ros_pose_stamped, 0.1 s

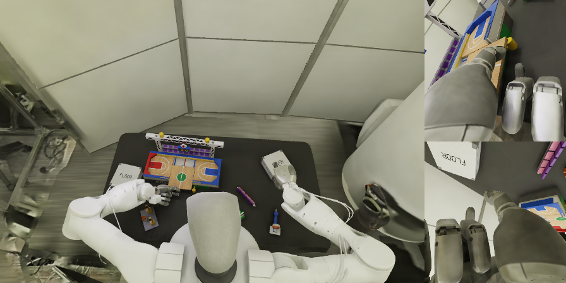R 467 -282 217, 50 -6 -86, -86 9 -51, 28, tips -50 -72 197, -46 -106 197, -28 -73 99, -8 -77 94, 10 -84 84. L 388 201 65, 11 -98 -19, -15 17 -97, 26, tips -50 75 194, -47 109 192, -28 77 99, -7 79 94, 11 85 83. Camera -85 15 1320, 54 2 -84, 7 -100 2
right_pose: {position: {x: 0.4666, y: -0.2820, z: 0.2167}, orientation: {x: -0.647, y: 0.717, z: -0.197, w: 0.173}}
right_gripper: {position: 0.0275}
right_thumb: {thumb_x: -0.0497, thumb_y: -0.0720, thumb_z: 0.1970}
right_index: {index_x: -0.0456, index_y: -0.1061, index_z: 0.1967}
right_middle: {middle_x: -0.0283, middle_y: -0.0732, middle_z: 0.0993}
right_ring: {ring_x: -0.0082, ring_y: -0.0770, ring_z: 0.0942}
right_little: {little_x: 0.0102, little_y: -0.0845, little_z: 0.0841}
left_pose: {position: {x: 0.3877, y: 0.2011, z: 0.0651}, orientation: {x: 0.093, y: -0.766, z: 0.636, w: 0.004}}
left_gripper: {position: 0.0263}
left_thumb: {thumb_x: -0.0496, thumb_y: 0.0747, thumb_z: 0.1938}
left_index: {index_x: -0.0472, index_y: 0.1090, index_z: 0.1917}
left_middle: {middle_x: -0.0282, middle_y: 0.0767, middle_z: 0.0991}
left_ring: {ring_x: -0.0074, ring_y: 0.0790, ring_z: 0.0940}
left_little: {little_x: 0.0112, little_y: 0.0854, little_z: 0.0834}

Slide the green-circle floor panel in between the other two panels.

right_pose: {position: {x: 0.4665, y: -0.2820, z: 0.2167}, orientation: {x: -0.646, y: 0.717, z: -0.197, w: 0.173}}
right_gripper: {position: 0.0290}
right_thumb: {thumb_x: -0.0497, thumb_y: -0.0722, thumb_z: 0.1970}
right_index: {index_x: -0.0455, index_y: -0.1058, index_z: 0.1966}
right_ring: {ring_x: -0.0083, ring_y: -0.0771, ring_z: 0.0941}
left_pose: {position: {x: 0.3854, y: 0.2019, z: 0.1076}, orientation: {x: 0.086, y: -0.766, z: 0.637, w: 0.007}}
left_gripper: {position: 0.0291}
left_thumb: {thumb_x: -0.0492, thumb_y: 0.0755, thumb_z: 0.1936}
left_index: {index_x: -0.0470, index_y: 0.1083, index_z: 0.1914}
left_ring: {ring_x: -0.0075, ring_y: 0.0792, ring_z: 0.0939}
